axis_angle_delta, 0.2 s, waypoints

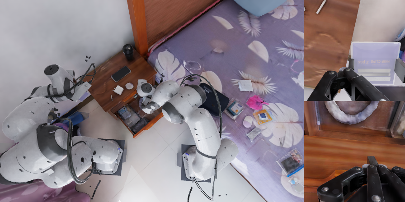R 478 153 -71, 24 25 -94, -77 64 -2, 0. L 348 515 170, 0 0 -100, -84 54 0, 70. Camera 10 18 1163, 31 1 -95, 7 -100 1

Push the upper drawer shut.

right position: 0.7 0.6 0.1; rotation: -0.03 -0.72 0.69 0.6; gripper: 0.0
left position: 0.0 0.0 0.0; gripper: 3.0
